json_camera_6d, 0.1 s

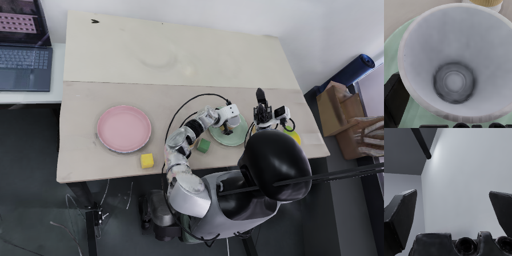R 217 -96 736, -31 -63 -71, 14 -77 62, 70. L 151 -17 962, 56 16 81, 30 87 -38, 82. Camera 806, 29 -44 -85
{"right": {"position": [0.217, -0.096, 0.736], "rotation": [0.940, -0.090, -0.328, 0.142, -0.773, 0.618], "gripper": 0.070}, "left": {"position": [0.151, -0.017, 0.962], "rotation": [0.769, -0.463, -0.441, 0.304, 0.872, -0.385], "gripper": 0.082}}

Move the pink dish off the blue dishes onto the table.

{"right": {"position": [0.217, -0.096, 0.736], "rotation": [0.941, -0.089, -0.328, 0.142, -0.773, 0.618], "gripper": 0.070}, "left": {"position": [0.153, -0.024, 0.956], "rotation": [0.763, -0.462, -0.452, 0.313, 0.876, -0.368], "gripper": 0.083}}
